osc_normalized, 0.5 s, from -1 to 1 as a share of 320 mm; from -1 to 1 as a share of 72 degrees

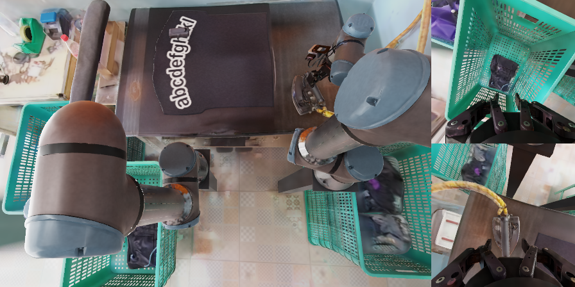R 361 -253 158, 0 0 -100, -31 95 0, 75. L -225 610 125, -24 -9 -97, 37 -93 0, 44. Camera -134 98 1036, 25 8 -96, 2 -100 -8

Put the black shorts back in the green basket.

done
